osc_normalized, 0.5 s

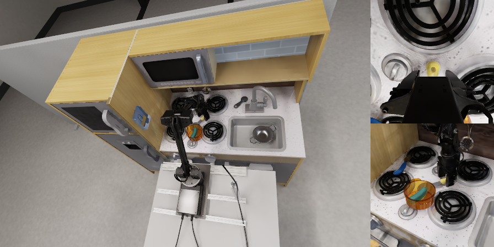R 337 -1 88, 0 0 -100, -57 -82 0, 43. Camera -198 -251 988, 45 32 -83, 16 -95 -28

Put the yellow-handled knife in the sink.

[0.010, 0.003, 0.029, 0.002, -0.012, -0.007, 1.00]
